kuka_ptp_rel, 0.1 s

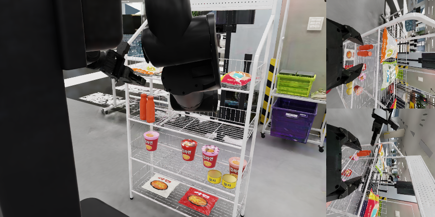R joints 26 -23 17 -92 -10 -23 18, 373 -83 33, 77 62 -15, 62 -78 0, 94. L joints 23 17 -17 -112 24 24 29, 432 197 -13, 84 7 -54, 8 -100 0, 72. Camera -474 -554 278, 78 52 -34, 55 -83 0

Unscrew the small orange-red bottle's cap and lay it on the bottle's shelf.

R: PTP_REL {A1 -1.20, A2 0.18, A3 0.50, A4 1.80, A5 0.12, A6 -0.71, A7 0.81}
L: PTP_REL {A1 -0.89, A2 -1.00, A3 -0.23, A4 1.39, A5 -0.08, A6 0.00, A7 0.56}
L: GRIP(70.0)
